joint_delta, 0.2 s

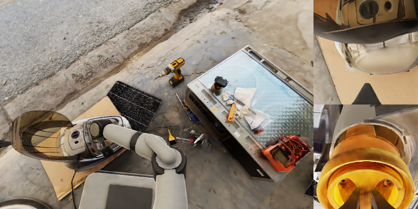R joints -57 1 -78 -80 -61 -35 -64, 389 152 207, 25 5 -97, -43 90 -6, 9. L joints -76 111 -83 -101 33 -19 -61, 282 426 422, 32 -43 -84, -93 -33 -18, 0. Camera 254 -174 935, 38 11 -92, 8 -99 -9

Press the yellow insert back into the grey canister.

R507501496501493508505491
